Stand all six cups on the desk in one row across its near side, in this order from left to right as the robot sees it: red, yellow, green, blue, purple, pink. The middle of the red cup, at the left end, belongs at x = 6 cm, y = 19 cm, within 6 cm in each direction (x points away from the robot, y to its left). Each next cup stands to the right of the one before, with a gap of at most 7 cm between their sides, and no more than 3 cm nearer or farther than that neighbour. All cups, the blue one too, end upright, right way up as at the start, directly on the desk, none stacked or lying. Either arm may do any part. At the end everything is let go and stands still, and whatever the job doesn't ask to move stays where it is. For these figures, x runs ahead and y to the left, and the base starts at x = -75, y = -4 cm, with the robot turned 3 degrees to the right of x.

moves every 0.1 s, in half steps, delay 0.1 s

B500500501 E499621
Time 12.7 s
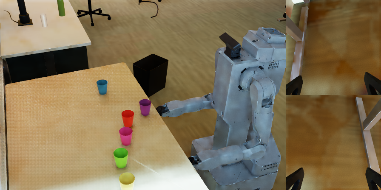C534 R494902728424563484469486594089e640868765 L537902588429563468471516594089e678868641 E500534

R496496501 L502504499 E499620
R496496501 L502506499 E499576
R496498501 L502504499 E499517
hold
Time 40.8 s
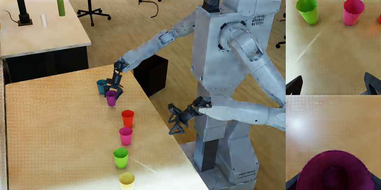C534 R447807690472572436408500540074e545754796 L534779584431572504505499600089e679758575 E500555

R502526494
R501510496500500500517
R501502496500500500517
R501498498500500500511
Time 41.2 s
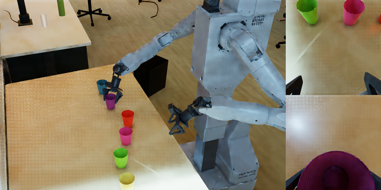C534 R447812688473571435408501539083e544756793 L535779584431572504505499600089e679758575 E500555

hold
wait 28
R498480499
R498464499
R495436511501498502500
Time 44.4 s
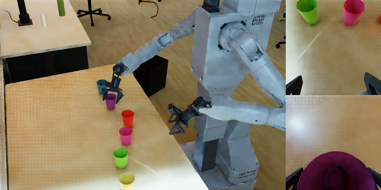C534 R447811688473572436408501539089e543755793 L535779584431572504505499600089e679758575 E500555

R494416519
R477418560504492499500
R465428592506488500500
R454450622510486501500
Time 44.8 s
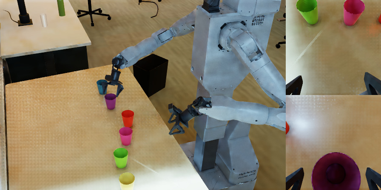C534 R448799692478572434406502533089e542749798 L535779584431572504505499600089e679758575 E500555

R454470636513484500500
R456482635513482500500
R456486631513480500500
R456488629513482500500
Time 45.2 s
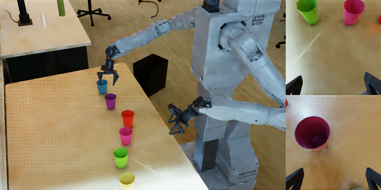C534 R440795717488577437402502521089e539737807 L535779584431572504505499600089e679758575 E500555

R454490628512484502500
R458494617510486503500e489480501
R463502608508488502500e489490495
R476512570504492499500
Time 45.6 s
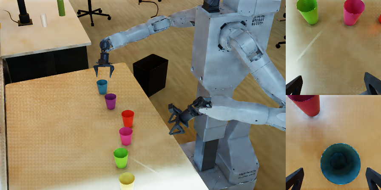C534 R433794741495581442400500508089e536732808 L535779584431572504505499600089e679758575 E500555

R490524539
R496512505
R500498494
R499490496
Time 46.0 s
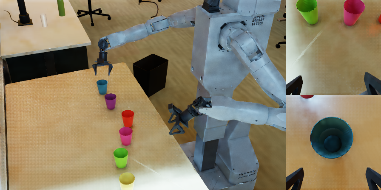C534 R430799749497583444400501507089e535732807 L535779584431572504505499600089e679758575 E500555

R498490499
R498492499
R498490499
R498492499
R500496500
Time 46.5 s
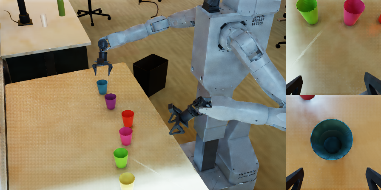C534 R430798749497582443400501507089e535732807 L535779584431572504505499600089e679758575 E500555

R500496500
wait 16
R501508490
R503520478
R505538458
R504550440
R505538451
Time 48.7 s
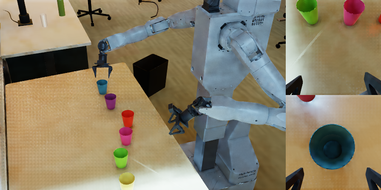C534 R430802744497582443400500506089e534734805 L535779584431572504505499600089e679758575 E500555

R503534455
R500534454
R496524472
R497514474
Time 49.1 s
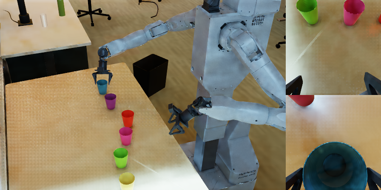C534 R431809736497582443400501505089e533739800 L535779584431572504505499600089e679758575 E500555

R499510477
R496504486500500500495
R498500493500500500495
R499498498500500500492
